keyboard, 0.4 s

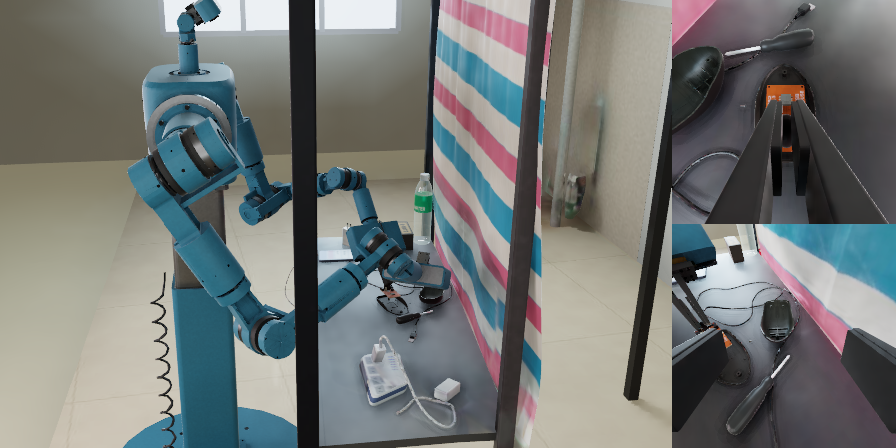R 220 767 1716, 30 47 83, 94 1 -34, 72. L 136 828 1846, 26 71 -65, -92 -1 -38, 5. Camera 890, 0 34 94, 100 0 0

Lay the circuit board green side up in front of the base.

R> a1 f1 L> a3 r12 s2 k2 q5 j5 x2
